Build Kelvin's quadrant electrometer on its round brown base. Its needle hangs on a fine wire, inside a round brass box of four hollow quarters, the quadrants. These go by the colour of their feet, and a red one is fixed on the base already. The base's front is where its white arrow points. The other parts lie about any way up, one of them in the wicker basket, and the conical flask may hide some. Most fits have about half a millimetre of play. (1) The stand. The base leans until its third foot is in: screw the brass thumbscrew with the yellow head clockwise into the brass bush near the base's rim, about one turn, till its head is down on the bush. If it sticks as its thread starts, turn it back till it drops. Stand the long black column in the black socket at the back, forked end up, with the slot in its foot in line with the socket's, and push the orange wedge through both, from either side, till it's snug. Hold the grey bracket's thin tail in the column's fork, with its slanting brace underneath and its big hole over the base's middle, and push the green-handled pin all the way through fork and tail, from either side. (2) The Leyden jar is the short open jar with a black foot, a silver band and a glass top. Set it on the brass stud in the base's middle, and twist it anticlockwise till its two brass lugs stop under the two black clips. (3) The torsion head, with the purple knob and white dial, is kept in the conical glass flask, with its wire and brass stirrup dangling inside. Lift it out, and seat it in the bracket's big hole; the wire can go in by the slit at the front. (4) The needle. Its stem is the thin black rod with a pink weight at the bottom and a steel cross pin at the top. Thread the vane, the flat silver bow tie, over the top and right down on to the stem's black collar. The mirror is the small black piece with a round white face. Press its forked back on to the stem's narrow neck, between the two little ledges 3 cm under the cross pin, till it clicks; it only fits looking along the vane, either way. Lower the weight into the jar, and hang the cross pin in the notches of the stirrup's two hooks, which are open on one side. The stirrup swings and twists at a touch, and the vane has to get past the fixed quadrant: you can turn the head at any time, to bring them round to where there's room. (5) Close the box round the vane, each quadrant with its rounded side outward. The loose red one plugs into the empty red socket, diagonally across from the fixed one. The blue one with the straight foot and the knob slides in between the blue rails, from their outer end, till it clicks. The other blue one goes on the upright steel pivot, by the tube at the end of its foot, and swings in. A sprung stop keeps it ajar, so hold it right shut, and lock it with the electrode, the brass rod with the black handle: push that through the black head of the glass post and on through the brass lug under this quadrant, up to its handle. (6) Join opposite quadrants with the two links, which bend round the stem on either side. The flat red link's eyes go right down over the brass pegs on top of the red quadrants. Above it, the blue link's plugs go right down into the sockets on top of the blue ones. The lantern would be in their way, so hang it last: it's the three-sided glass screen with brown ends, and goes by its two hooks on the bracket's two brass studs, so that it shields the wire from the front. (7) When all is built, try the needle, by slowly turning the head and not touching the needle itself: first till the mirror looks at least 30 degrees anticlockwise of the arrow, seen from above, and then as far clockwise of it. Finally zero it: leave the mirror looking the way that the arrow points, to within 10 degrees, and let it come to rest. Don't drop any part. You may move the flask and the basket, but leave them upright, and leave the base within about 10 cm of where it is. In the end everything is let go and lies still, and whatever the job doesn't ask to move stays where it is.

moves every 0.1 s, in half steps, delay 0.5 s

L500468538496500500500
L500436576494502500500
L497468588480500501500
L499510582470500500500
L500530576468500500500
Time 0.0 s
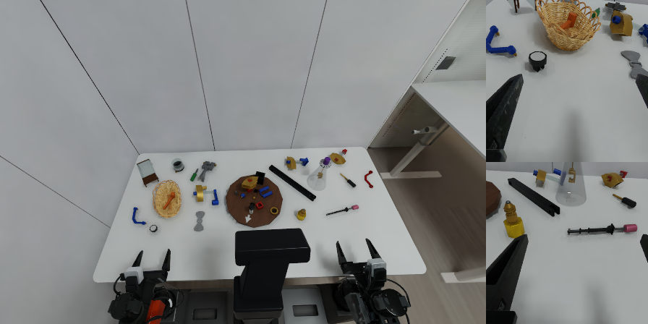C552 R586679304494502600600496506092 L419688298497514599599491504092

L501522552478502499500
L513504549480504501500
L527486556478506503500
L533484550480510501500
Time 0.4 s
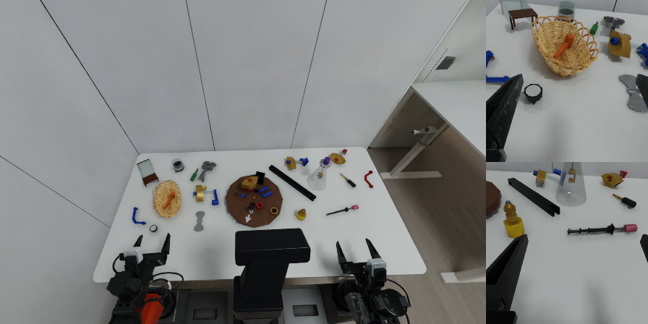C552 R586679304494502600600496506092 L419680311497520598600491504092

L547488521488514501500
L564490500492518502500
L579490492492524502500
L581488492494524504500
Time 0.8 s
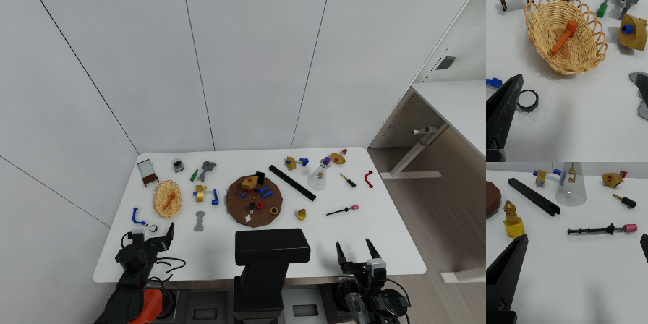C552 R586679304494502600600496506092 L419684320497533594599492506092

L581490490494524504500
L581492488492524504500
L579492488492522504500
L581490488492524504500
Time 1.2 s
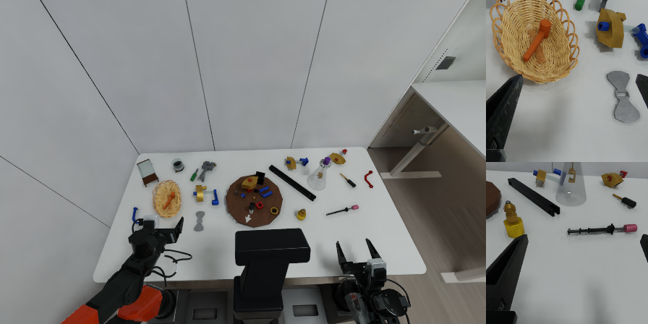C552 R586679304494502600600496506092 L429681325506544590600493497092

L579492490494522504500
L577492492494520504500
L579496490492522504500
L577496492492522504500
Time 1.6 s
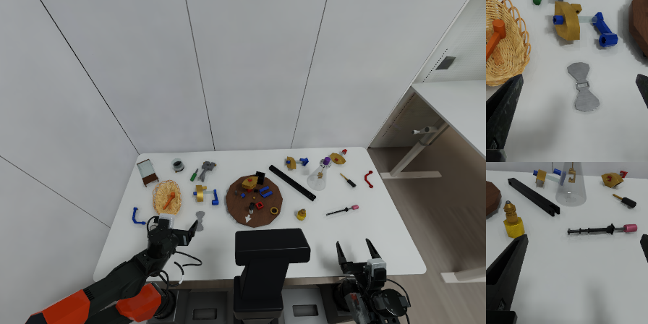C552 R586679304494502600600496506092 L444680323517548586598494484092

L576500496494520504500
L578502498494518504500
L578504500494518506500
L578506504496518506486
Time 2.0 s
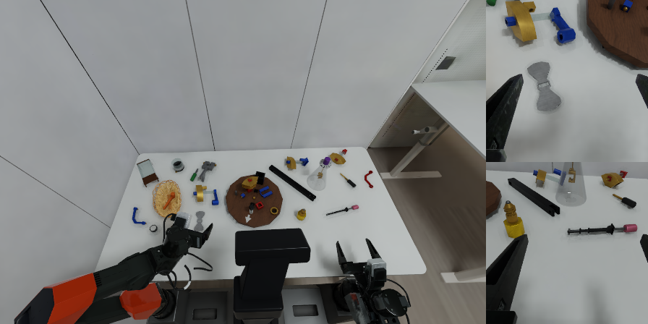C552 R586679304494502600600496506092 L456678321527552581596494472092

L578514506498516506486
L576516508498514504492
L576516510498514506490
L575516512498514506490
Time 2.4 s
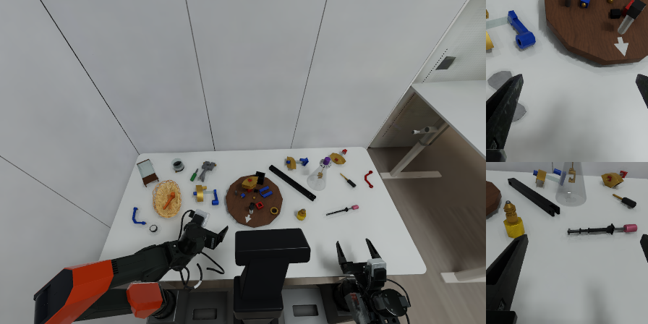C552 R586679304494502600600496506092 L473678320537556574591494458092

L575516512498514504495
L573520512498514504489
L575520514498516506490
L573520512498514506494
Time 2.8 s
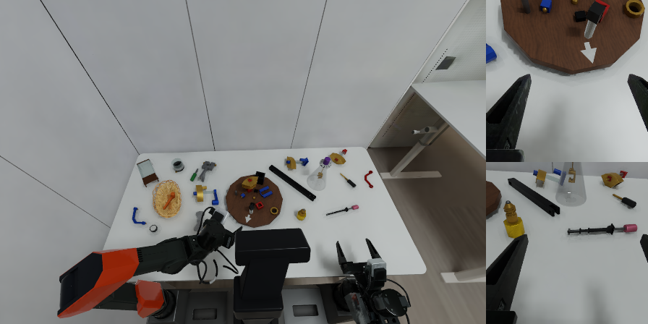C552 R586679304494502600600496506092 L485680320543559569587496450079

L573520514498512504490
L573522512496514506490
L571522512496514506495
L573520512498514506500
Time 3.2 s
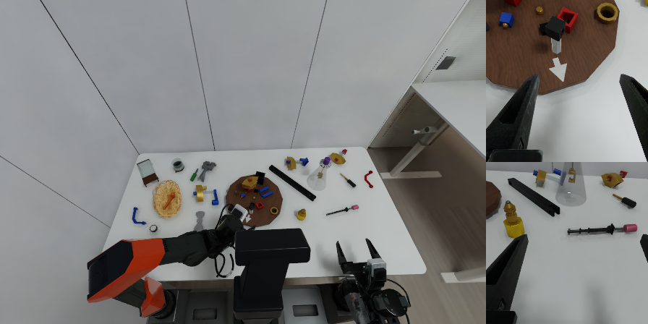C552 R586679304494502600600496506092 L500684323548562562581497441063

L575522512498514506500
L573522512498514506500
L571522512498514506500
L573522512498514504500
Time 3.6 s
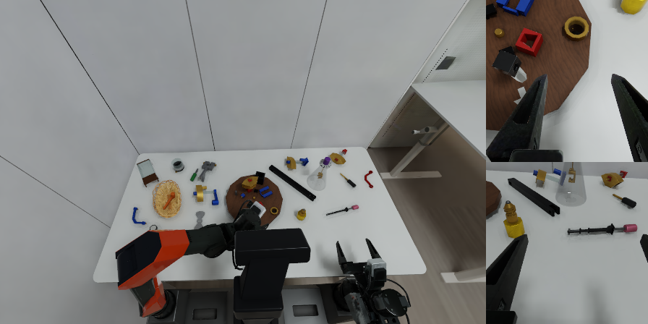C552 R586679304494502600600496506092 L514687325552565556575498434051

L573522512498514504500
L565524512498512504500
L555522511498510504500
L546518509500508504500
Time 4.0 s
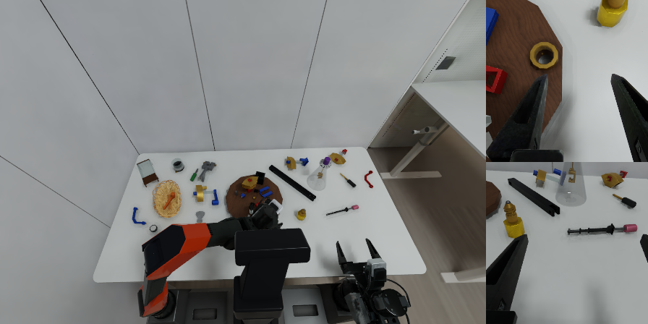C552 R586679304494502600600496506092 L528691328554567550568499427051

L538514508500506502500
L526512503
L518514505
L514514507
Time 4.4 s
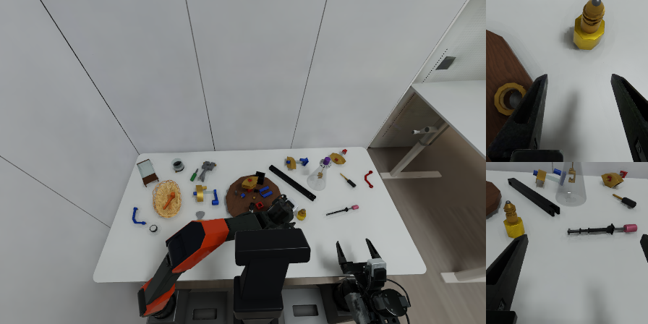C552 R586679304494502600600496506092 L541694330557569544562499421051

L512516507
L510516507
L510514507
L512514509
